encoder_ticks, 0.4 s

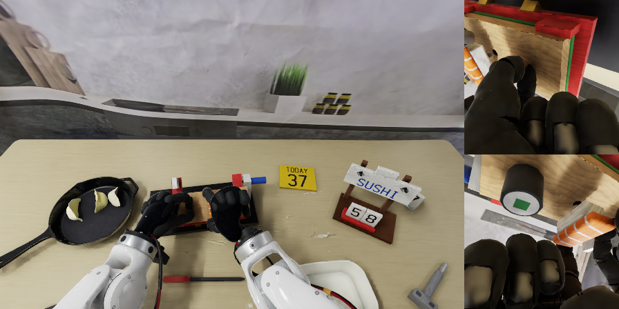R joints -78 -75 43 -74 -85 17 -25, 499 36 85, 44 47 -76, -84 -10 -54, 52, tips -55 -130 189, -37 -196 191, -26 -129 97, -21 -133 86, 2 -125 79. L joints 90 -71 -65 -82 47 -2 17, 501 87 80, 35 -83 -44, 94 34 11, 0, tips -21 143 196, -7 144 183, -20 121 110, -9 124 99, 0 121 84. Camera 163 -12 615, 70 1 -72, 0 -100 -1
1162,1190,2539,1203,1084,2241,1759,52,-55,-130,189,-37,-196,191,-26,-129,97,-21,-133,86,2,-125,79,3076,1239,1307,1113,2581,2027,2247,0,-21,143,196,-7,144,183,-20,121,110,-9,124,99,0,121,84

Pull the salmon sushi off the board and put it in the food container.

1129,1228,2534,1100,1072,2255,1812,8,-55,-130,189,-38,-196,191,-26,-129,97,-21,-133,86,2,-125,79,3076,1239,1307,1113,2581,2027,2247,0,-21,143,196,-7,144,183,-20,121,110,-9,124,99,0,121,84
